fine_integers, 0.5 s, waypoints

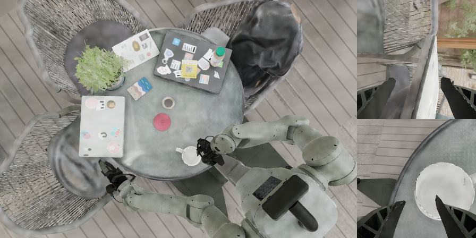R 216 91 116, -7 53 -85, 100 2 -6, 45. L 523 466 25, 94 9 -34, 34 4 94, 61. Camera 378 86 1230, 4 -4 -100, -68 -74 0
21554,9143,11573,-18795,-18841,-4708,4510,52306,46616,2527,13964,15480,10797,6142

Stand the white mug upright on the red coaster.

21104,11553,7775,-18759,-18817,-4625,4488,52358,46577,2513,13946,15484,10792,6180
